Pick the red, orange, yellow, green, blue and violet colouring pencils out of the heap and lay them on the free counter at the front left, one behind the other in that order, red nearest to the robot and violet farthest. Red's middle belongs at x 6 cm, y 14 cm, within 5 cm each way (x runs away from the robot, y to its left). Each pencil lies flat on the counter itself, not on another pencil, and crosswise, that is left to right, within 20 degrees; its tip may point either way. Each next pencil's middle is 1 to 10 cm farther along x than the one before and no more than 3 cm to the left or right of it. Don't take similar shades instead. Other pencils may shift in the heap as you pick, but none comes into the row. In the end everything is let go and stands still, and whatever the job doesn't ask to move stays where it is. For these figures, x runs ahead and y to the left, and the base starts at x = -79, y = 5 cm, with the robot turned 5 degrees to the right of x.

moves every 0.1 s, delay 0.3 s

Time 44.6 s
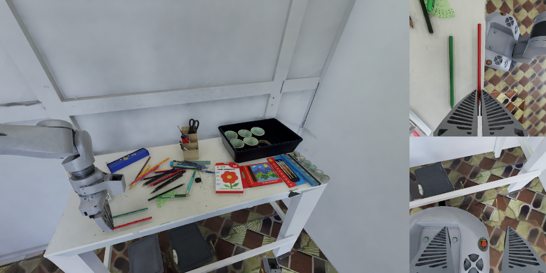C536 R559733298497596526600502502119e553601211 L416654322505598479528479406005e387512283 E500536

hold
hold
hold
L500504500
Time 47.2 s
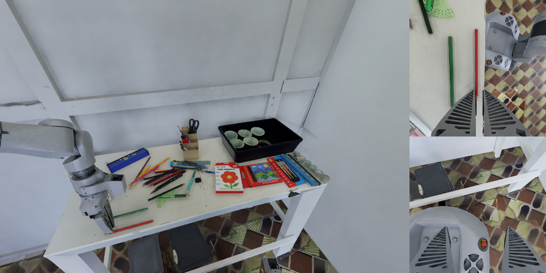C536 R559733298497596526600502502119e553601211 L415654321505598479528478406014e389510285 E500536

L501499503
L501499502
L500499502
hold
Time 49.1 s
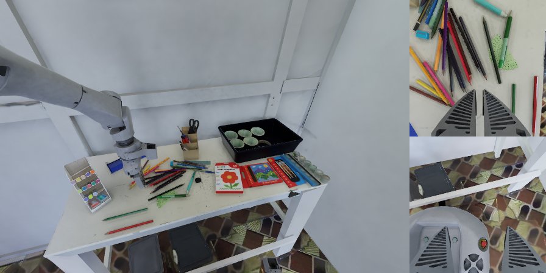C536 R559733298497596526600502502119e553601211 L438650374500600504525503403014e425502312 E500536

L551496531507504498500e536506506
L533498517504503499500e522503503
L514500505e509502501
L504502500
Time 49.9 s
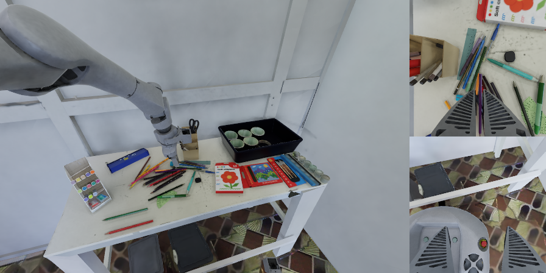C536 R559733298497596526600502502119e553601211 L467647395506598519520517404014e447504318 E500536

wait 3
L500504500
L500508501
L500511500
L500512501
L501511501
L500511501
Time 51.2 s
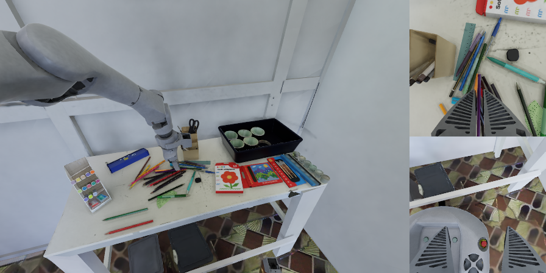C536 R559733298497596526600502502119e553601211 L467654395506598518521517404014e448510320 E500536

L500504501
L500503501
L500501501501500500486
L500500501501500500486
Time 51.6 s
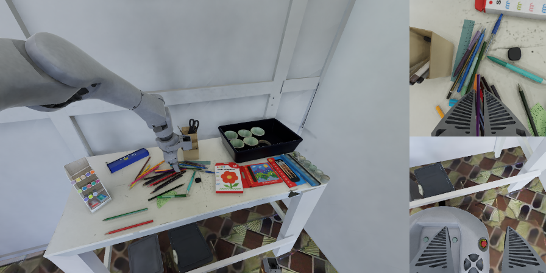C536 R559733298497596526600502502119e553601211 L467656395506598518521517404014e448512320 E500536

hold
hold
hold
L500495500
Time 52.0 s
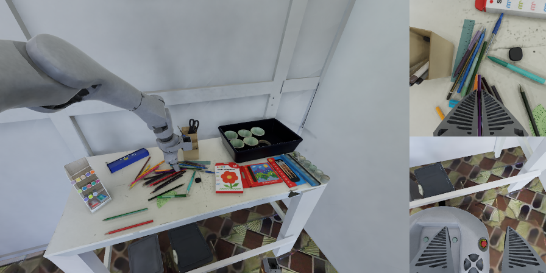C536 R559733298497596526600502502119e553601211 L467657396506598519521518404005e448512320 E500536

L500490500
L500488501
L500488501
L500489500
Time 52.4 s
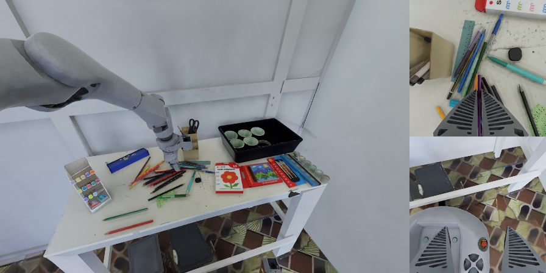C536 R559733298497596526600502502119e553601211 L467655396506598519521517404005e448511320 E500536

L500488500
L500493499
L500497500
hold
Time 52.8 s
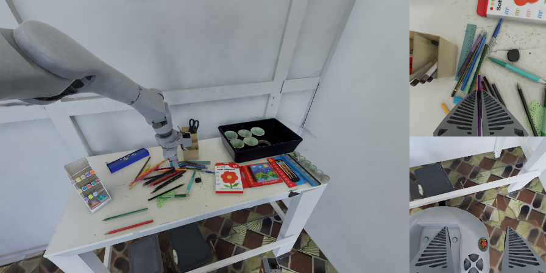C536 R559733298497596526600502502119e553601211 L467650396505598519521518404005e447508319 E500536

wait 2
L493500495498499499496e495499500
L475501483495498499496e480498498
L454503467490498498496e462496495
L441502451487497497496e449496490
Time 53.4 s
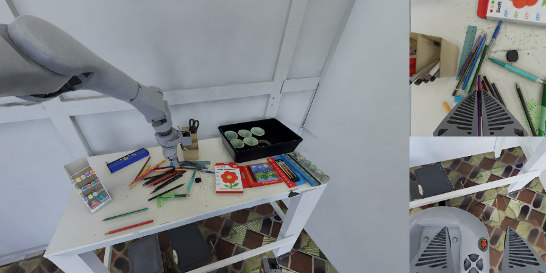C536 R559733298497596526600502502119e553601211 L466650395506598518521516404005e444506318 E500536

L438501439485496495496e441496484
L445500432484496493496e441498479
L455499434486496493496e447500477
L469498445489497493496e457501478
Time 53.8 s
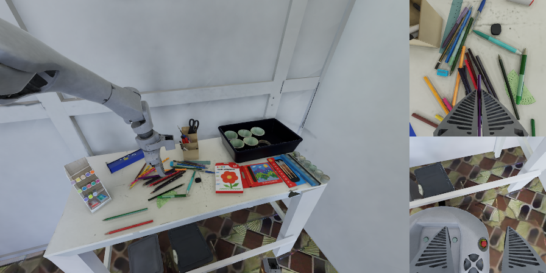C536 R559733298497596526600502502119e553601211 L445651375510600500525498403005e429505315 E500536

L484498465493499495496e473502485
L493499486e489501493
L499500498
hold
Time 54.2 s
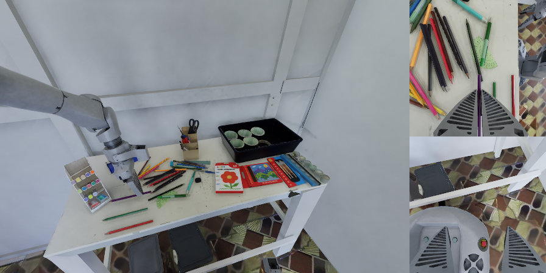C536 R559733298497596526600502502119e553601211 L432650353518597484528479406005e413505308 E500536

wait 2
L496504499
L491507498
L489509496
L490509496
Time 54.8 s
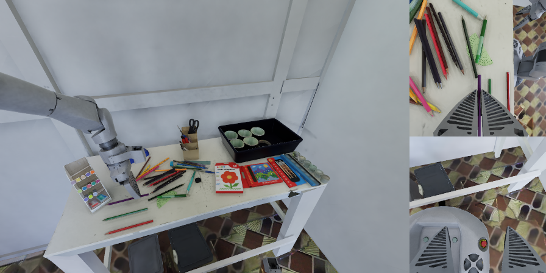C536 R559733298497596526600502502119e553601211 L431650352519597484527479406005e410506307 E500536

L490509496
L490509496
L493506497
L494506498
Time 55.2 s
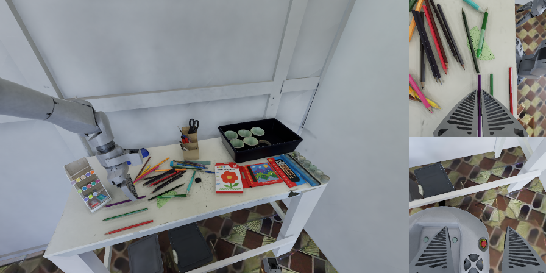C536 R559733298497596526600502502119e553601211 L427653351519597484527479406005e409508306 E500536

L492507498
L492507497
L496507498
L498508499
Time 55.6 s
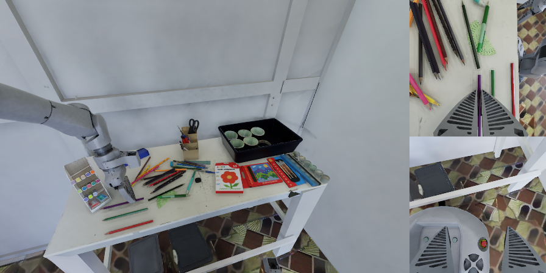C536 R559733298497596526600502502119e553601211 L425655350519597484527479406005e409509306 E500536

L499506500
L500504501
L500503501
L500502501501500500514
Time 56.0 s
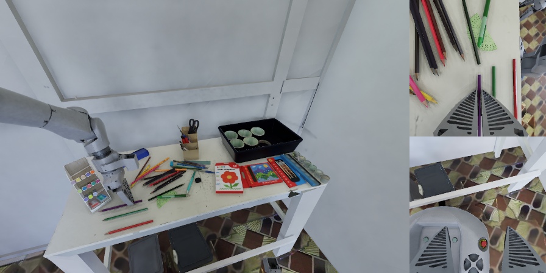C536 R559733298497596526600502502119e553601211 L424658350519597483527478406005e408511307 E500536

L500501501501500500511
L500501501500500500509
hold
hold
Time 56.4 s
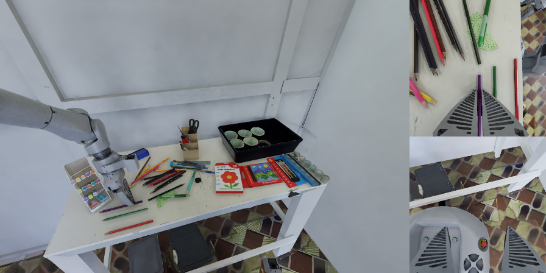C536 R559733298497596526600502502119e553601211 L424658350519597484527479406014e408511307 E500536

hold
L500495500
L499489501
L497486502
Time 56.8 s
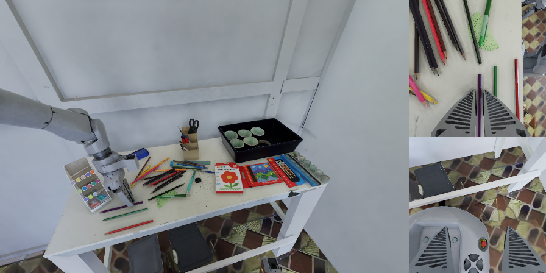C536 R559733298497596526600502502119e553601211 L423658350519597484527479406015e408511307 E500536

L497485501
L498490500
L498496501
L497500500
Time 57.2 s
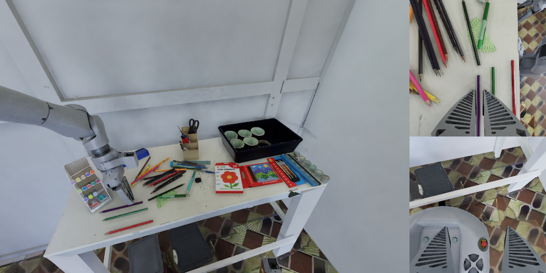C536 R559733298497596526600502502119e553601211 L424654350519597484527479406015e408509306 E500536

L497500499
L497500499
L497500499
hold
hold
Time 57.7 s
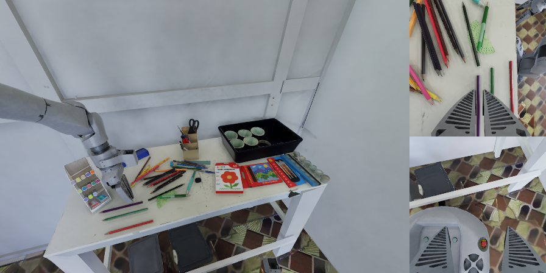C536 R559733298497596526600502502119e553601211 L424653350519597484527479406015e408508305 E500536

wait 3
L498500512502502503500e506501504
L497497543506508509500e521505516
L508493577510513515500e541512528
L529492590511513516500e555521532
L549495581510511513500e558528529
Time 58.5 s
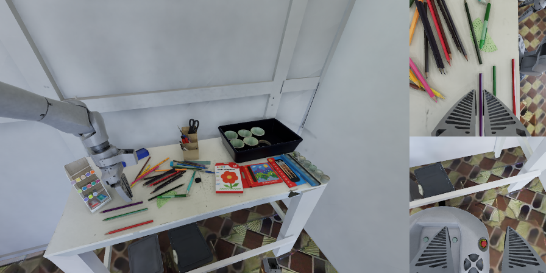C536 R559733298497596526600502502119e553601211 L422651359513598487524485404015e413509308 E500536

L556501558508507509500e552528521
L543506529504504504500e535520511
L520507507e515510504
L506504500
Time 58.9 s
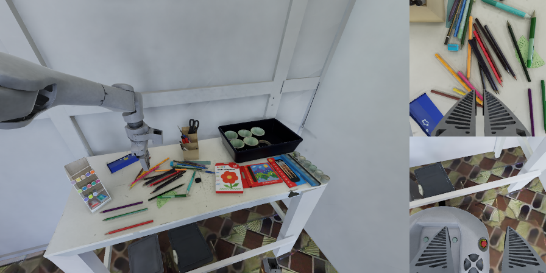C536 R559733298497596526600502502119e553601211 L437646394493600504510504401015e429515318 E500536

L502502499
L502501500
L502501500
L502501500
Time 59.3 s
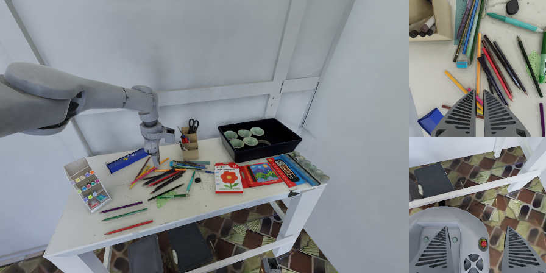C536 R559733298497596526600502502119e553601211 L442648396492600504508505400015e436519320 E500536

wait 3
L503505501
L506509501
L507511501
L507512503500502500500
L507512503
L507512502
L504512501
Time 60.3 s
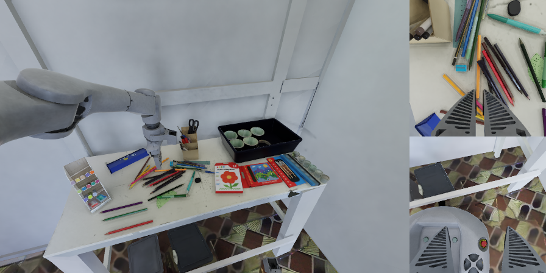C536 R559733298497596526600502502119e553601211 L444651397492600504508505400015e439522320 E500536

L502513500
L500511500
L500508500
L500506500
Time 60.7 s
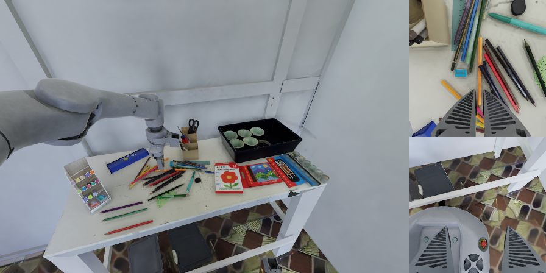C536 R559733298497596526600502502119e553601211 L446656397492600504507505400015e442526321 E500536

L501505501
L501504501
L501503501
L500502501
